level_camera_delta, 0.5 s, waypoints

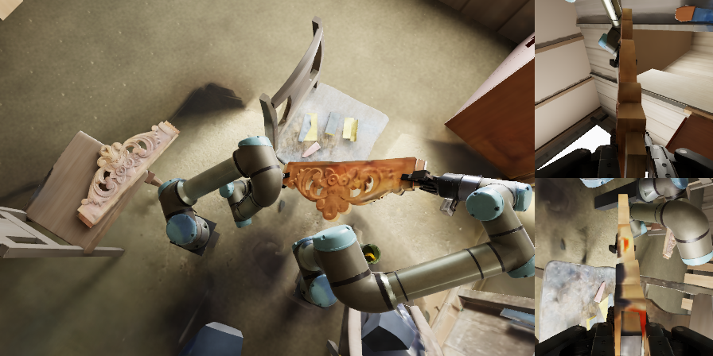R 457 1055 240, -64 70 32, -64 -71 28, 23. L 98 1418 332, 75 -66 4, 64 71 -28, 24. Camera 1529, 0 97 22, 100 0 0

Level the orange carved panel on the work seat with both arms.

R514530506502498507477 L490506504503497507476
